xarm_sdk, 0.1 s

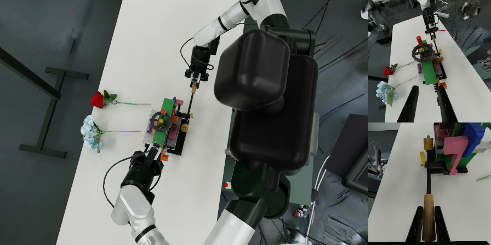R 241 -222 105, 1 70 -71, 100 -1 0, 20. L 333 175 335, -5 -72 -70, -96 22 -17, 36. Camera 198 234 1250, 5 -22 -97, -98 -22 0
right.set_servo_cartesian([240.9, -221.8, 104.9, -179.7, -44.4, 89.0])
right.set_gripper_position(193)
left.set_servo_cartesian([333.2, 174.9, 335.4, -166.4, -44.3, -112.8])
left.set_gripper_position(345)

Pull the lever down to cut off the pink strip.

right.set_servo_cartesian([241.2, -218.3, 113.0, -180.3, -42.5, 90.0])
right.set_gripper_position(0)
left.set_servo_cartesian([333.1, 174.8, 335.3, -166.4, -44.4, -112.7])
left.set_gripper_position(348)
